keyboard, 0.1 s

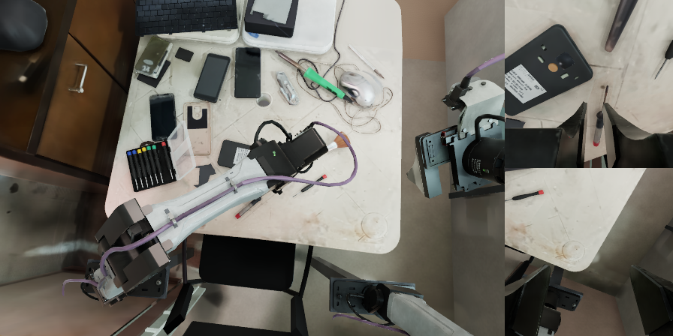R 321 491 103, -14 90 42, 94 -1 34, 87. L 43 708 118, 14 97 21, 70 5 -71, 18. Camera 766, -1 98 20, 100 1 0

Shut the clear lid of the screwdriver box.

R> a2 f1 q1 L> a7 w4 q1 j1
